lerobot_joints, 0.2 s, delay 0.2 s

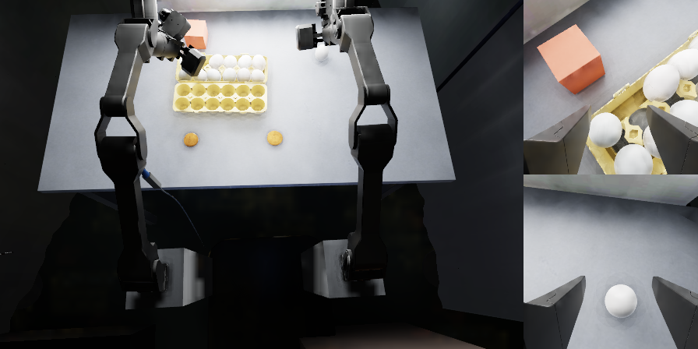R joints 1 144 134 -40 -4 -5, 636 -226 93, 63 7 -78, 12 -99 0, 59. L joints -3 144 133 -46 20 34, 608 161 88, 50 -37 -78, -67 -74 -7, 46. Camera -10 -16 841, 30 -2 -95, -5 -100 0
{"right_j1.pos": 1.0, "right_j2.pos": 144.3, "right_j3.pos": 133.8, "right_j4.pos": -40.5, "right_j5.pos": -3.5, "right_j6.pos": -4.5, "right_grip.pos": 68, "left_j1.pos": -2.9, "left_j2.pos": 143.9, "left_j3.pos": 133.1, "left_j4.pos": -45.6, "left_j5.pos": 20.1, "left_j6.pos": 34.4, "left_grip.pos": 54}

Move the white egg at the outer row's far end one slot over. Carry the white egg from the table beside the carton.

{"right_j1.pos": 0.6, "right_j2.pos": 146.0, "right_j3.pos": 133.7, "right_j4.pos": -40.5, "right_j5.pos": -3.5, "right_j6.pos": -4.3, "right_grip.pos": 68, "left_j1.pos": -0.8, "left_j2.pos": 144.5, "left_j3.pos": 132.8, "left_j4.pos": -45.5, "left_j5.pos": 21.2, "left_j6.pos": 36.4, "left_grip.pos": 55}
